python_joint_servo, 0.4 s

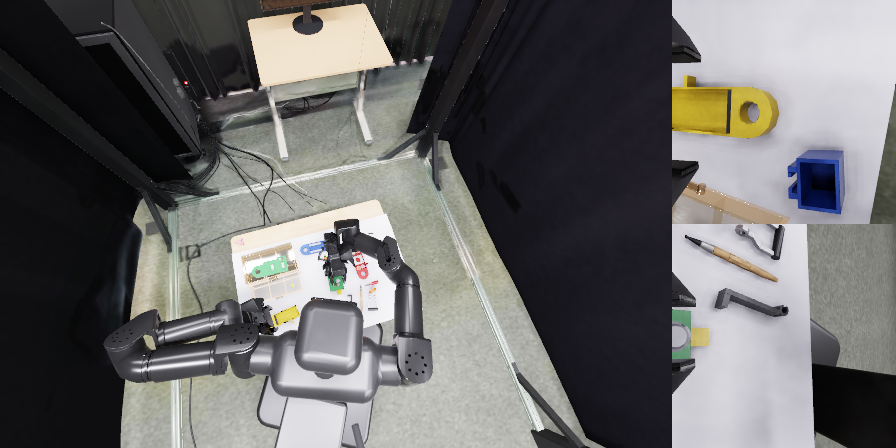R joints -76 -3 119 -58 -32 -59 93, 285 -20 98, -62 -21 -76, -31 95 -1, 38. L joints -51 104 -94 -167 -115 -58 -14, 105 243 98, 12 -22 -97, 88 48 0, 75. Camera 66 -6 1294, 38 2 -92, 8 -100 2
right.servo_j([-1.329, -0.060, 2.083, -1.008, -0.556, -1.028, 1.626])
right.gripper.move(0.038)
left.servo_j([-0.897, 1.817, -1.645, -2.923, -2.004, -1.015, -0.242])
left.gripper.move(0.075)

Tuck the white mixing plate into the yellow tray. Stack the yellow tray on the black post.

right.servo_j([-1.406, -0.050, 2.052, -0.974, -0.727, -1.034, 1.781])
right.gripper.move(0.039)
left.gripper.move(0.076)
